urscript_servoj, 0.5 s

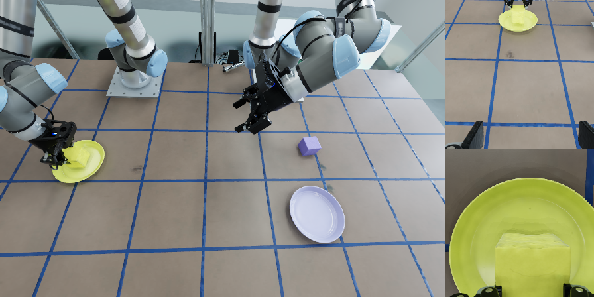R joints 58 -78 121 -134 -89 -122, 475 -499 55, 0 0 -100, 100 1 0, 52. L joints -85 -85 -116 -71 45 94, 453 91 270, 0 -71 -71, -100 -1 0, 88. Camera 814 21 708, -50 6 -86, 2 100 6
servoj([1.0204, -1.3584, 2.1184, -2.3470, -1.5512, -2.1256]) # right
rq_move(104) # right
servoj([-1.4818, -1.4904, -2.0279, -1.2321, 0.7894, 1.6471]) # left
rq_move(0) # left

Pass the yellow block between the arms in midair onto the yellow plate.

servoj([1.0221, -1.3386, 2.1294, -2.3782, -1.5508, -2.1242]) # right
rq_move(223) # right
